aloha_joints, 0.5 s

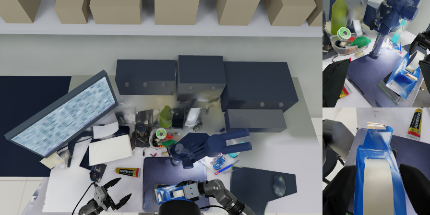R joints -8 -53 22 -42 8 21 62, 128 -30 128, -13 81 -57, 97 21 9, 51. L joints 48 60 16 -14 -70 -19 -63, 144 202 195, 60 -80 -9, -74 -59 32, 82. Camera 59 59 1129, 43 -1 -90, 0 -100 1
[0.835, 1.040, 0.282, -0.237, -1.222, -0.331, -1.102, 1.00, -0.133, -0.920, 0.392, -0.731, 0.142, 0.359, 1.090, 0.62]

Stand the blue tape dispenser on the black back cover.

[0.835, 1.040, 0.282, -0.237, -1.222, -0.331, -1.102, 1.00, -0.120, -0.925, 0.395, -0.721, 0.130, 0.358, 1.089, 0.63]
